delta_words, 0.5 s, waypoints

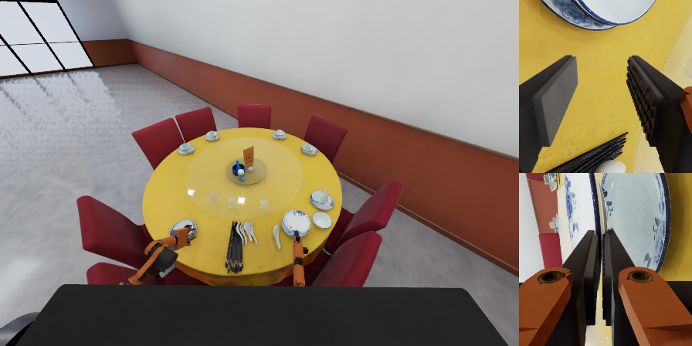R 211 878 441, 16 35 92, -6 94 -34, 3. L -356 859 434, 6 81 58, -2 -58 82, 35. Base. Camera 958, 0 68 73, 100 -1 0

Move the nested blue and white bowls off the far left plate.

R right 0 close 3 L left 66 down 5 near 35 tipnear 6 ccw 12 tipleft 3 open 2 B500500500
